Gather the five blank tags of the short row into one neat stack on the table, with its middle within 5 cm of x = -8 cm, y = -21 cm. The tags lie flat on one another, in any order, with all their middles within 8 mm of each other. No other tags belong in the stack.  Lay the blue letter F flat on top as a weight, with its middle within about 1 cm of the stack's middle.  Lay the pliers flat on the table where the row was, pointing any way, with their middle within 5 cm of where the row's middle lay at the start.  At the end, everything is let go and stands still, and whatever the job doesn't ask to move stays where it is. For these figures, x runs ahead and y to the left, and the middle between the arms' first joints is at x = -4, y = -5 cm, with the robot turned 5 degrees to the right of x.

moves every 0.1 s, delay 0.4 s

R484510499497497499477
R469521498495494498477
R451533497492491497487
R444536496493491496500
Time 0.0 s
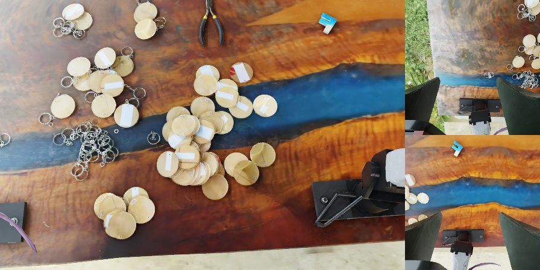C569 R584603353499587549600499503087 L371601341495585552600501508087

R441536495493492495500
R442537495493493495500
R442539497493494495500
R442544499491494494500
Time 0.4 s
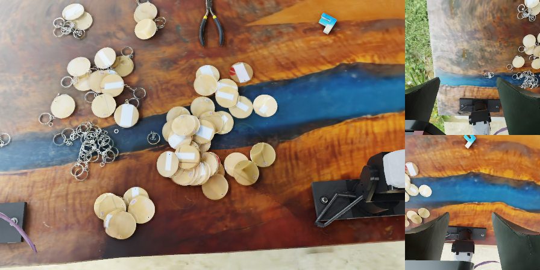C569 R572612353495592539599498516065 L371601341495585552600501508087

R441546499490493494500
R440545499490493494500
R439545498491492495500
R437543499491492496500
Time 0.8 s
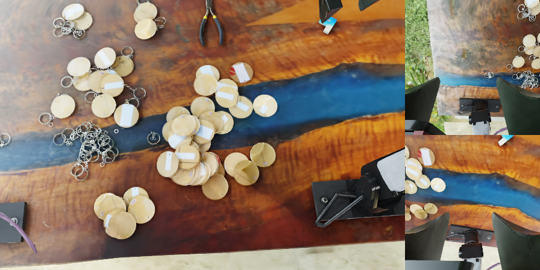C569 R550625350495595530594495533065 L371601341495585552600501508087

R435538502493492497500
R432536504494491499500
R432535503493491500500
R433535501492490500500
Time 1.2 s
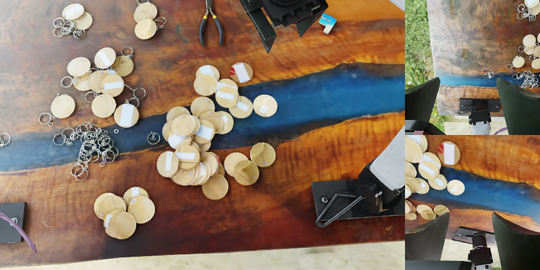C569 R530642347501599515588492547065 L371601341495585552600501508087

R451534499494493500500
R467533499496496502500
R483528500498499502500
R488527503500500504500
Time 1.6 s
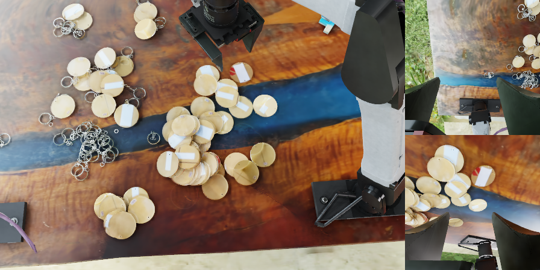C569 R509656348506600506580492559065 L371601341495585552600501508087

R494519500
R500513496
R499507497
R498506498
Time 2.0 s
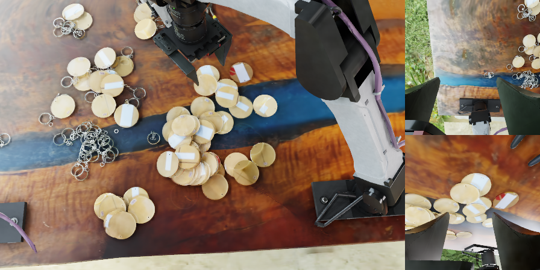C569 R499667347506600503577494564065 L371601341495585552600501508087

R498506498
R499505498
R500504499
R500503499
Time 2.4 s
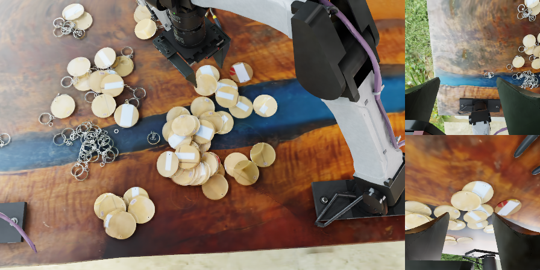C569 R499670347505600503577494564065 L371601341495585552600501508087

hold
hold
hold
hold
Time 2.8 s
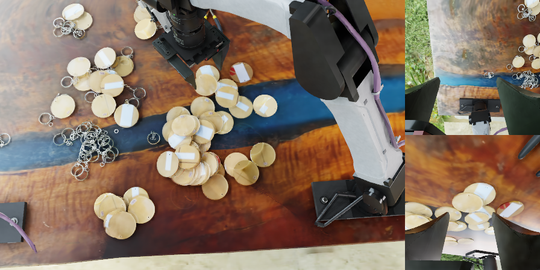C569 R498671347505600501577495564065 L371601341495585552600501508087

R500505497
R500509494
R502510494
R500507496
R498504498
R498504498
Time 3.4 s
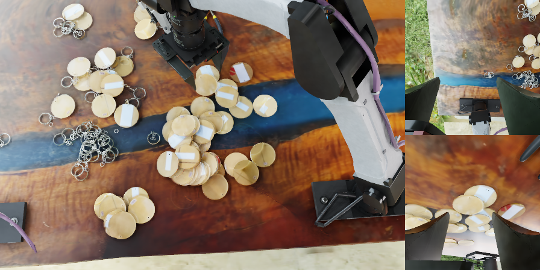C569 R498673346505600501577496563065 L371601341495585552600501508087

R498504498
R499503498
R499502498
R499502498
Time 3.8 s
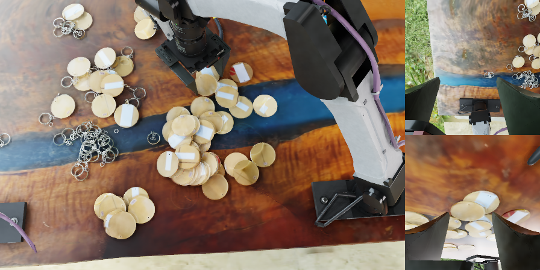C569 R499676346505600501578495563065 L371601341495585552600501508087

R499502498
R499502498
R499502498
R499502498
R499502498
R499502498
R499502498
R499502498
R499502498
R499502498
R499502498
R499502498500500499470
R499502498500500499470
R499502498500500499483
R499502498500500500486
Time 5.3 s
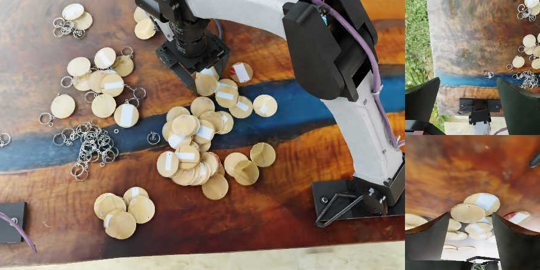C569 R499677346505600501578496563065 L371601341495585552600501508087

R499502498500500499486
R500502498500500499486
R499496498
R499491498
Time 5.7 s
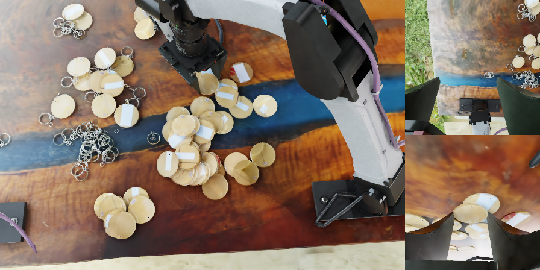C569 R499677346505600501578495563050 L371601341495585552600501508087

R499483498
R498476500
R496477506502500502490
R494481510503501504490
R496485508503501503490
R497486508503500503490
R497486508503500503490
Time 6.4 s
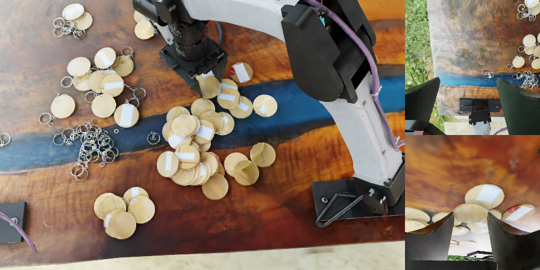C569 R500675343508600499577494563050 L371601341495585552600501508087

R498485507502500503490
R497486507502500503490
R497489505502500503490
R499492503
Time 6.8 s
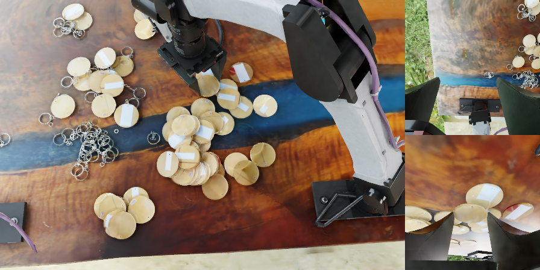C569 R499675343507600500578494563050 L371601341495585552600501508087

R500493502
R501493502
R500494502
R500494502
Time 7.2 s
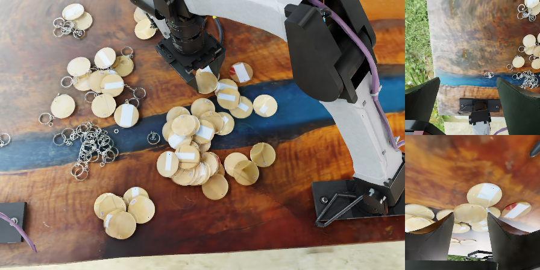C569 R498673344506600501578495563050 L371601341495585552600501508087

R500496502
R501498501
hold
hold
hold
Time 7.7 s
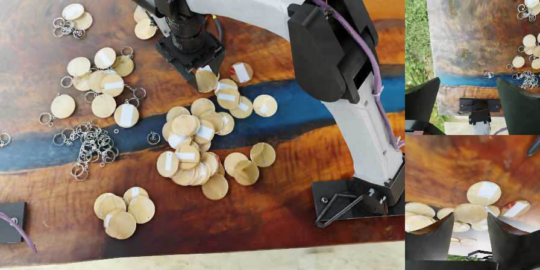C569 R498672345505600502578495563050 L371601341495585552600501508087

R503487490500497500490
R506474481500494500490
R513477456500487500490
R518490435499481500490
R522504419497477498490
R524510417497476498490
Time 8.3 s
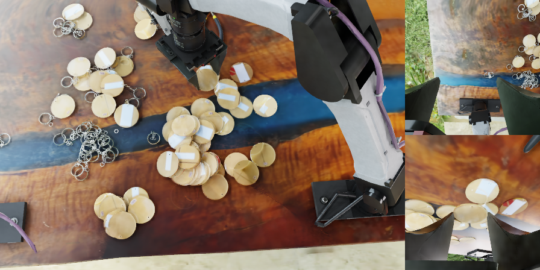C569 R499669344505600502577495563050 L371601341495585552600501508087

R526510419497476498490
R526508420497476498490
R526508421497477498490
R526509421497478498490
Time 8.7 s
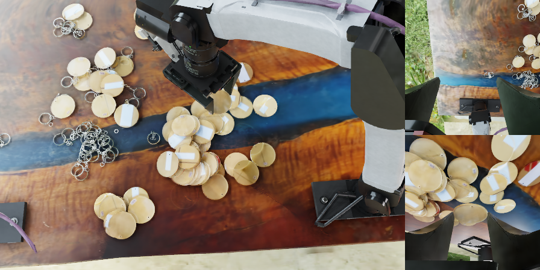C569 R505662325502600503564496577050 L371601341495585552600501508087

R526514426498479498490
R525517430498481498490
R521527449498488497490
R517535465499495496490
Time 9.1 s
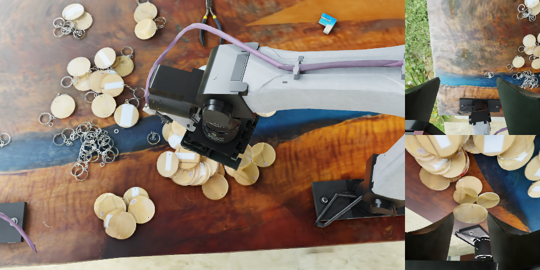C569 R514661298501600502539498592050 L371601341495585552600501508087

R513540483500501495490
R513542491501503494490
R512533496501503493490
R515524497501502492490
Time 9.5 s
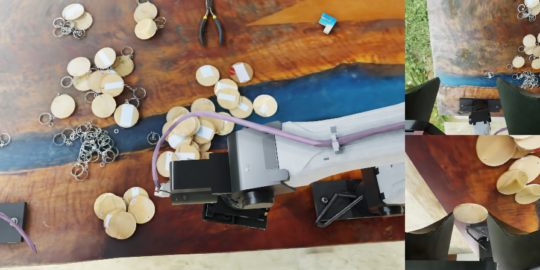C569 R519665277498600500515500599050 L371601341495585552600501508087

R512516498501502493490
R510515498501501494490
R510515498501501494490
R510515498501501494490
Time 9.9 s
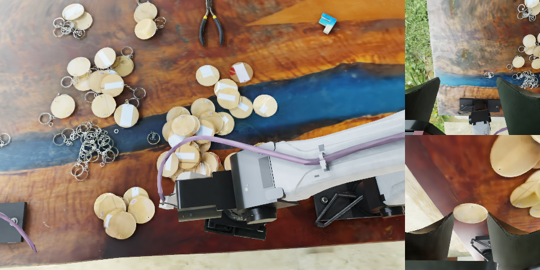C569 R520673275497600500516501599050 L371601341495585552600501508087

R510512498501501495490
R505506499501501497490
R502503500
hold
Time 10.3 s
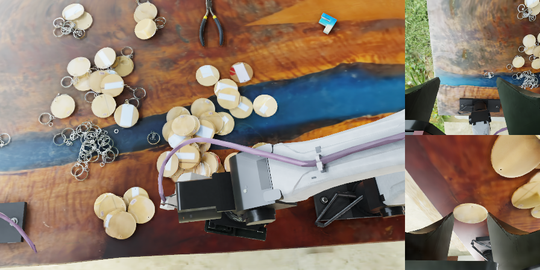C569 R521674274498600500516500599050 L371601341495585552600501508087

hold
hold
hold
R500500500500500500514
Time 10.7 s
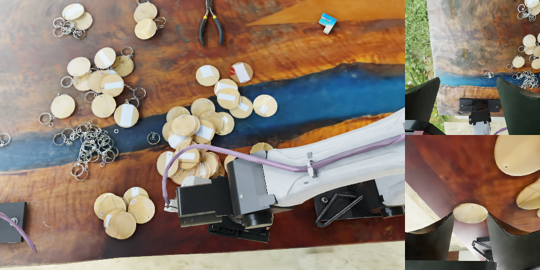C569 R523676274502600500517499599050 L371601341495585552600501508087

R500500500500500500512
R500500500500500500509
hold
hold
hold
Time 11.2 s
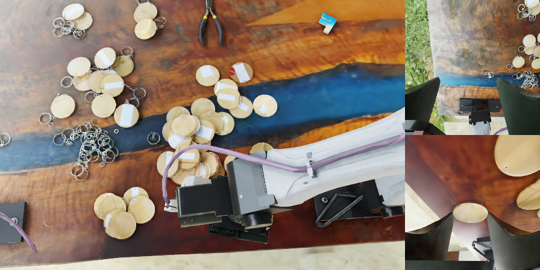C569 R523676274502600500517499599056 L371601341495585552600501508087

R500482503
R499463505
R491450525500508502500
R476444543500516509500
R474459563500524510500
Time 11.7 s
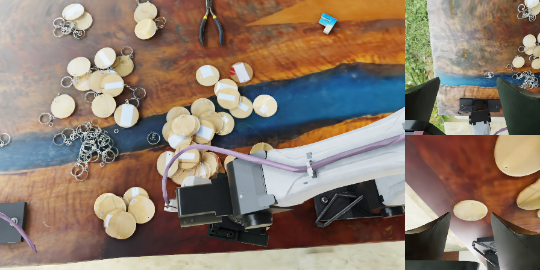C569 R523676274503600500517499598061 L371601341495585552600501508087

R479476572501526507500
R483487577501526505500
R484492577501525502500
R485493578501525501500
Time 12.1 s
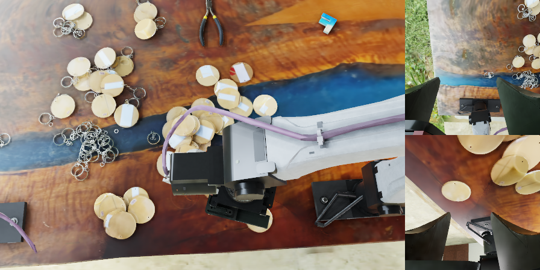C569 R523665283507600500531498595061 L371601341495585552600501508087

R485492578501526502500
R486493576501526502500
R487495572502526502500
R490506551502519502500
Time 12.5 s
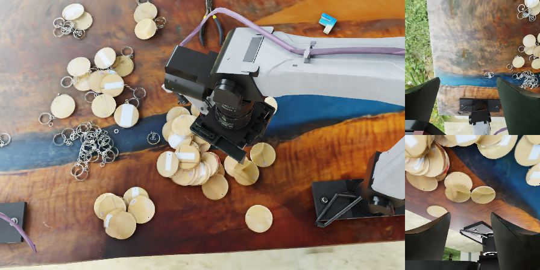C569 R517662308503600499562499579061 L371601341495585552600501508087

R493516532501512502500
R496522516501506501500
R496525509501503501500
R502517504
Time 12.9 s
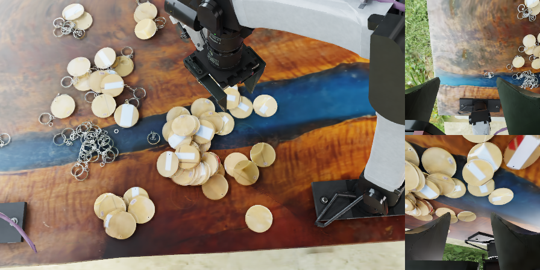C569 R513663331503600498582499558061 L371601341495585552600501508087

R505509501
R504502502
R503500503
R502500503
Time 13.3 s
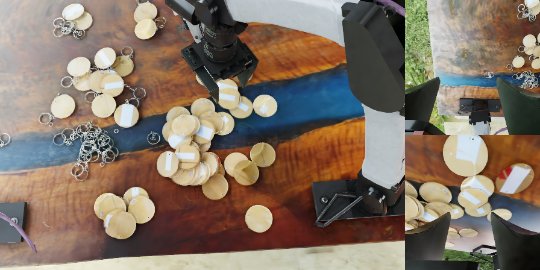C569 R510670337501600499585500553061 L371601341495585552600501508087

R503500503
R502500503
R501500502
hold
hold
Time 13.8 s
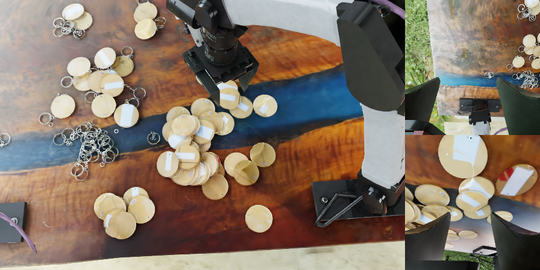C569 R511672336502600499585499552061 L371601341495585552600501508087

hold
R499504501
R499509501501499499500
R499511500
R502512498
R502511498
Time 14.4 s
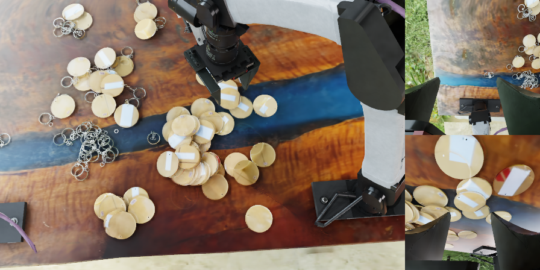C569 R511672337502600499586499551061 L371601341495585552600501508087

R501509498
R501508498
R501507498
R501505498
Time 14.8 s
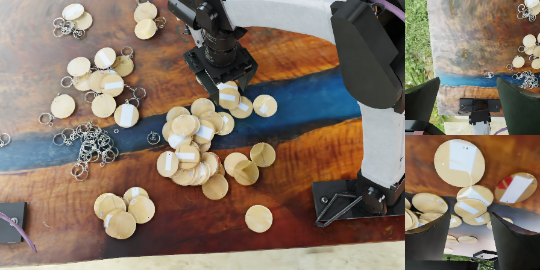C569 R511675338501600499586499551061 L371601341495585552600501508087

R501503498
R501502499
R501502499
R501502499
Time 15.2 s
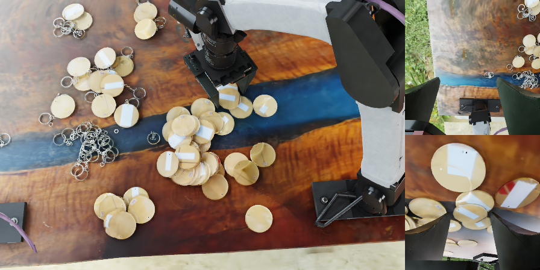C569 R511677337501600499586499551061 L371601341495585552600501508087

R501502499
R501502499
R502502500
R502502500
R502502500
R502502500
R502502500
R502502500
R502502500500500499474
R502501500500500499474
R503501500500500499485
R503501500500500499487
R503501500500500499487
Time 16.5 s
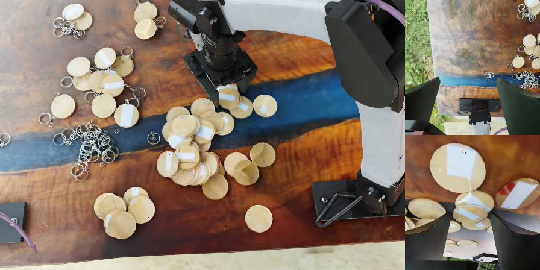C569 R511677337501600499586499551056 L371601341495585552600501508087

R502501500500500499487
R503496500
R503491500
R502483500
R501476501
R496477503
R489479507502500505490
R487480508503500506490
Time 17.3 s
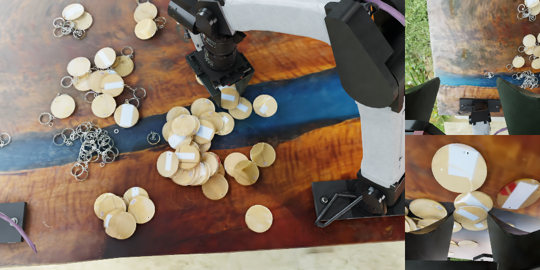C569 R511677337502600499586498551049 L371601341495585552600501508087

R487481507502500506490
R488481506502500506490
R488482506502500507490
R489485504502500506490
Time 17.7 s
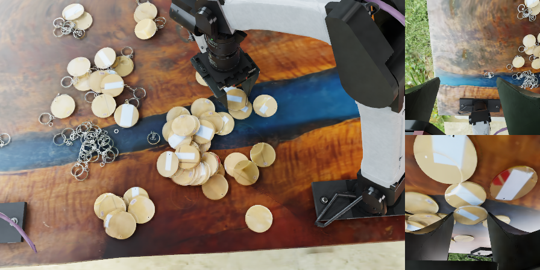C569 R514676336508600498585495552049 L371601341495585552600501508087

R493488501501500505490
R494489501501500504490
R496491500500500503490
R497495499
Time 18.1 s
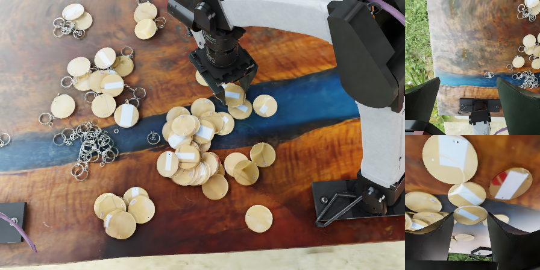C569 R513674337506600499586495552049 L371601341495585552600501508087

hold
hold
hold
hold
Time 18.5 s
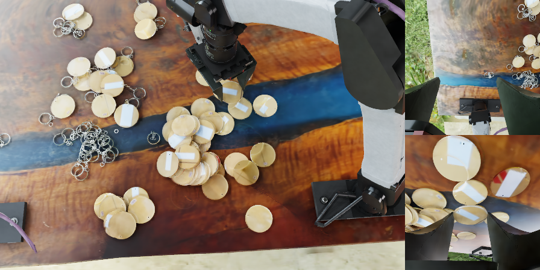C569 R511672338503600500586497551049 L371601341495585552600501508087

R502487493500498500490
R503474487500495500490
R504477466501486501490
R502486448502477503490
R509499430500471500490
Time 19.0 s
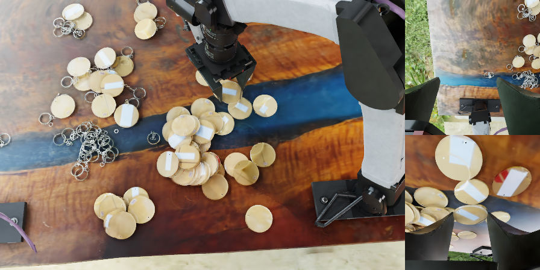C569 R511671337503600499586498551049 L371601341495585552600501508087

R514507426498470498490
R517510428498471497490
R517509430499471498490
R516508430499471498490
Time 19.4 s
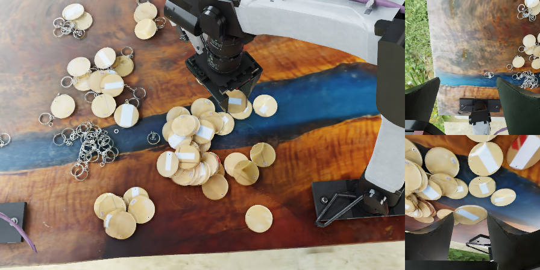C569 R512662325501600501577499564049 L371601341495585552600501508087

R515508430499471498490
R515514436499473498490
R515518442499474497490
R514527460500484496490
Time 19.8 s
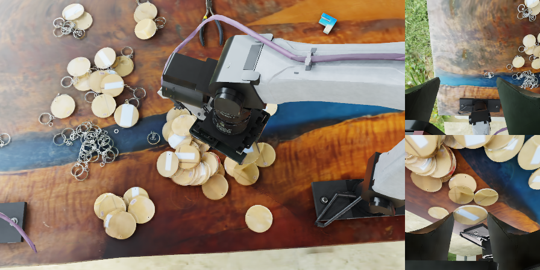C569 R516662300501600501552499586049 L371601341495585552600501508087

R511533475500493497490
R511537489500500496490
R512539496501502494490
R513531498501501493490
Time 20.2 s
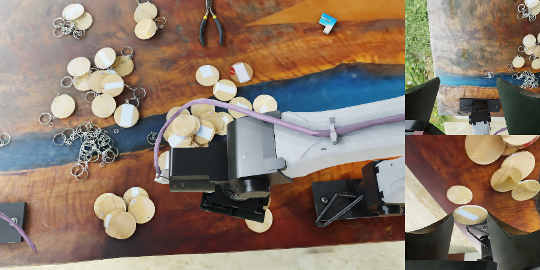C569 R519664278499600500520500598049 L371601341495585552600501508087

R514522500501501492490
R512515500501501494490
R510514500501501494490
R510514500501501494490
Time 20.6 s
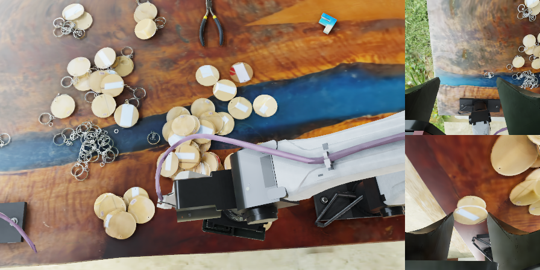C569 R519671274496600500516501599049 L371601341495585552600501508087

R510514500501500494490
R509512500501500495490
R506507500
R502503501
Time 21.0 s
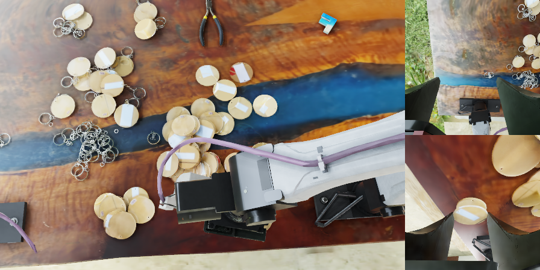C569 R520673274497600500517501599049 L371601341495585552600501508087

hold
hold
hold
hold
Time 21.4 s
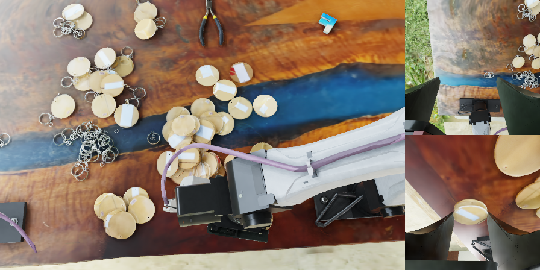C569 R522676274502600500517499599049 L371601341495585552600501508087

hold
R500500500500500500514
R500500500500500500514
R500500500500500500511
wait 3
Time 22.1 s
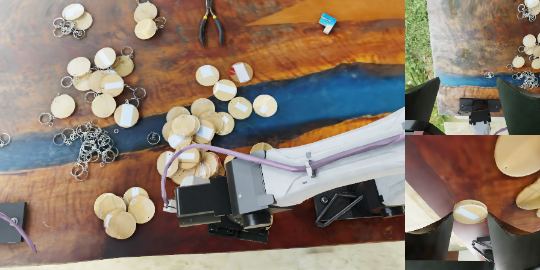C569 R522676274502600500517499599057 L371601341495585552600501508087

R500483502
R500467504
R494454521
R481446538499498508500
R479459557499496509500
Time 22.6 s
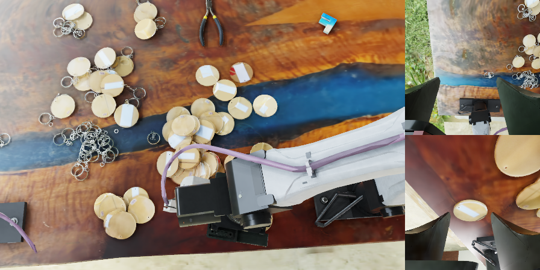C569 R523676274503600500517499599062 L371601341495585552600501508087

R483475567500493508500
R488486572500491505500
R490490574500489503500
R490493575500488502500
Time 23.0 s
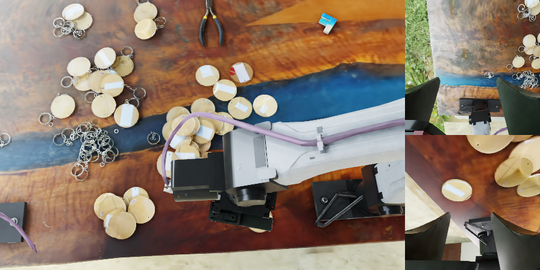C569 R523665282507600500520498598062 L371601341495585552600501508087

R491493575501488502500
R491495570501488502500
R492497564501488502500
R494507544501490501500
